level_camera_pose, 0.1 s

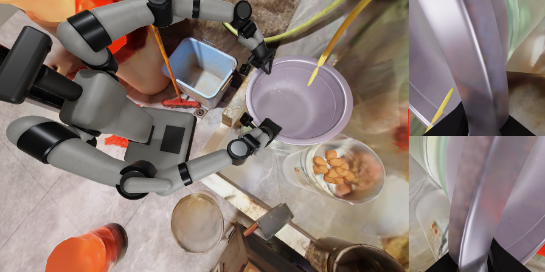R 208 570 149, 56 77 31, 50 -62 61, 15. L 221 570 430, 51 78 -37, -42 60 68, 15. Camera 1063, -12 97 23, 99 12 0
R552643287556577531550438561015 L555642357551578463458560568015

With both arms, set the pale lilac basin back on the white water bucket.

R552644287556577531550439561000 L555644358551578463458560568000
